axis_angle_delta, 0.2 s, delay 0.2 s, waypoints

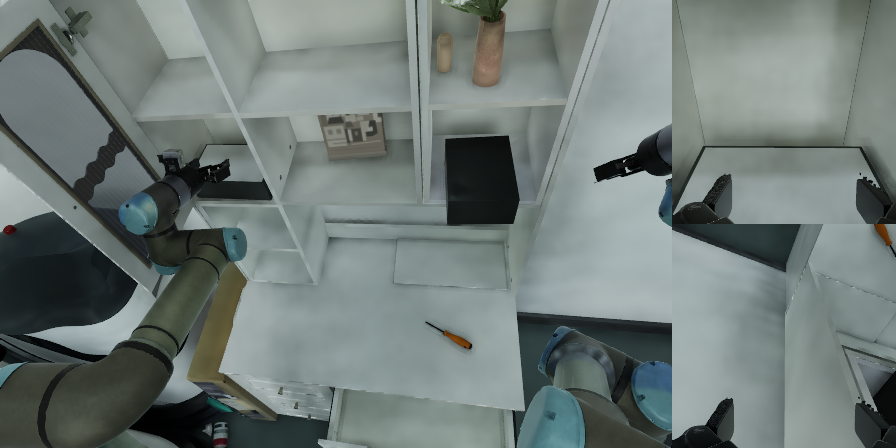R 374 -500 679, 50 -1 -87, -1 100 -1, 87. L 728 373 667, 84 -34 -42, -37 -93 1, 88. Camera -129 45 1388, 61 5 -79, -16 -97 -18

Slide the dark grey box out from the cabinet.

right gripper: 8.7
left position: 12.2 -4.2 -5.6; rotation: -0.08 0.72 -0.69 2.3; gripper: 8.8
